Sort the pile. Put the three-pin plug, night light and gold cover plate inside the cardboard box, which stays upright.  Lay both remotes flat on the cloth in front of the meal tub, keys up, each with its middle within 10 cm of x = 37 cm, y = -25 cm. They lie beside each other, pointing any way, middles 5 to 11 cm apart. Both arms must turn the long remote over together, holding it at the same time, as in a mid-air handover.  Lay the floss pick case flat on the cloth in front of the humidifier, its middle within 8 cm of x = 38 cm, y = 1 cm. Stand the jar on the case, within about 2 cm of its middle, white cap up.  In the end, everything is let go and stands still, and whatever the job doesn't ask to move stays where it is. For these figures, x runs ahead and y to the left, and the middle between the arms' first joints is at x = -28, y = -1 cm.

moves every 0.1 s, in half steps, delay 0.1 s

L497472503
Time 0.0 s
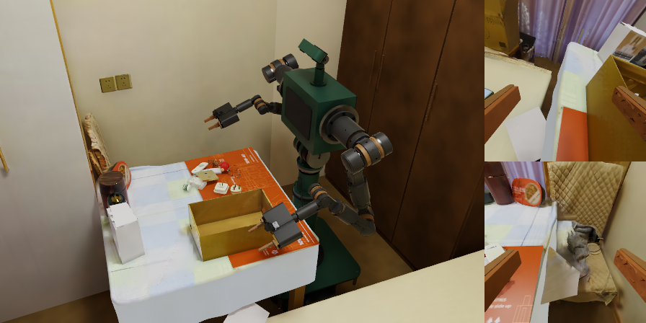C534 R456779746411536473471499596072e583789793 L507778536412538471459471586072e620802583

R503502497 L497444503
R503502497 L476426526501496509491
L458426549504492514491
L447430562507492515500
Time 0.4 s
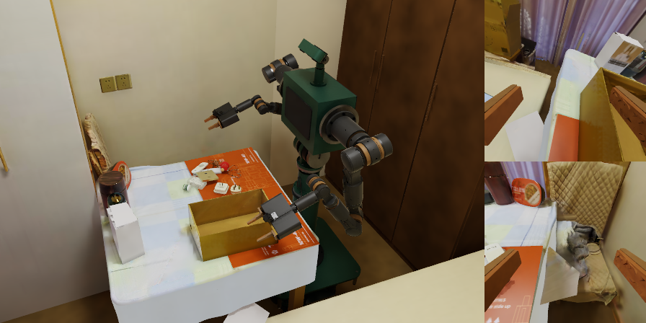C534 R456779746411536473471499596072e583789793 L503766541412535468457469585065e606802588

L447432562506492515500e413480574
L449434563506494513500e427474566
L449436563506494513500
L447436562506492515500
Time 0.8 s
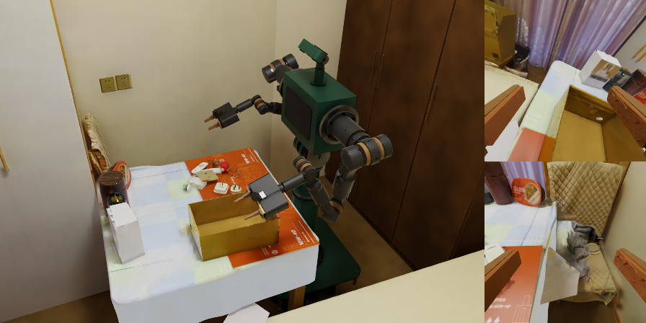C534 R456779746411536473470499596072e583789793 L492752554411528465456462581064e590798603

L449438563506492513500
L453442558505492510500
L454442554504492512500
L475468530504496508500
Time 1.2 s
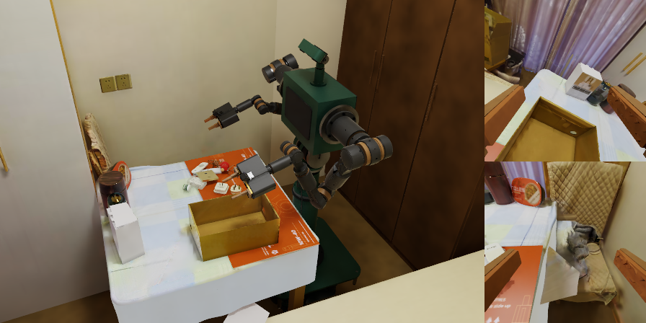C534 R456779746411536473470499596072e583789793 L481739567411521460455456577064e581792614

L494492506
L501502496
hold
hold
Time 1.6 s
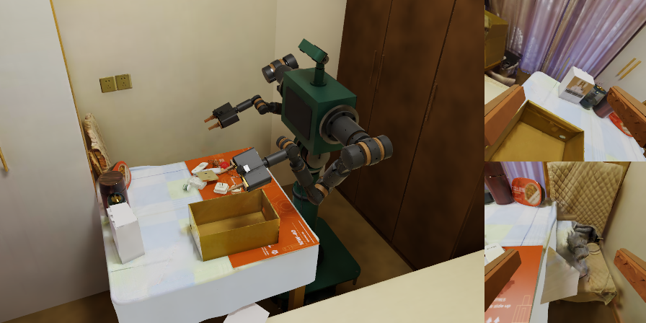C534 R456779746411536473470499596072e583789793 L480738569410520461456454577064e579789617

L489514520500506494500e499498502
L464548587496522480500e497498503
L446592665492544461500e498498506
L453632725485560444500e494494506
L488664752480570434500e495494509
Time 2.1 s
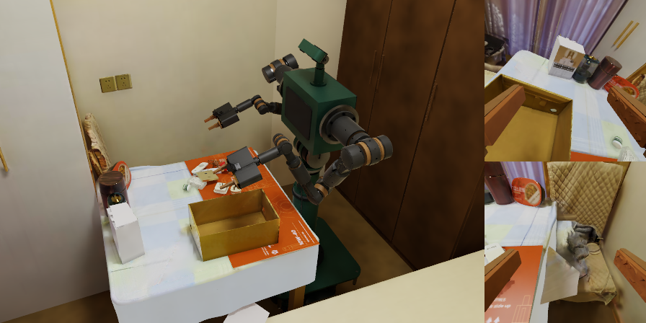C534 R456779746411536473470499596072e583789793 L471757600412544485470470591064e579789617

L534680746473574430500e497494509
L576678712471570431500e497496508
L599656661470562439500e497496508
L595616606474548451500e498496506
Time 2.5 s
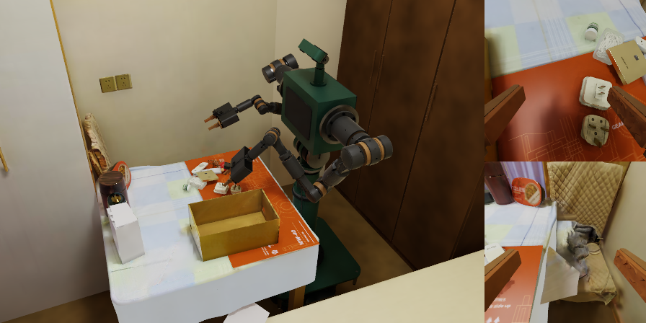C534 R456779746411536473470499596072e583789793 L485794646445583511513496599064e578788619

L561568557484528471500e497496503
L521524518495510490500e499500502
L506504502
hold
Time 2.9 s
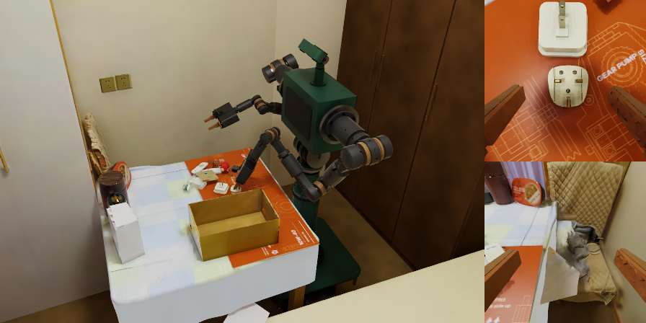C534 R456779746411536473470499596072e583789793 L493803653458590511525500597064e577788619

hold
hold
L497510503
L494520506500496500500
L494524504
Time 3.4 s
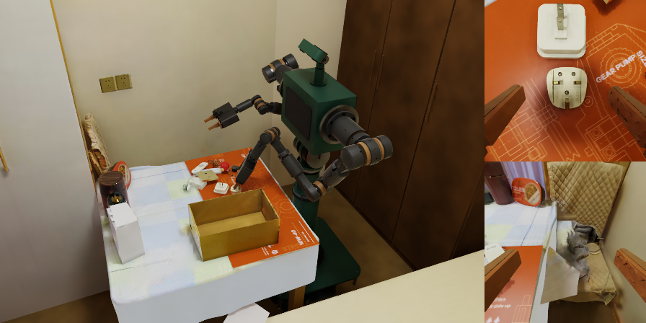C534 R456779746411536473470499596072e583789793 L492804654457590511525500597064e578788620

L495524502e524496523
L493524502e526494528
L499528504
L495524502
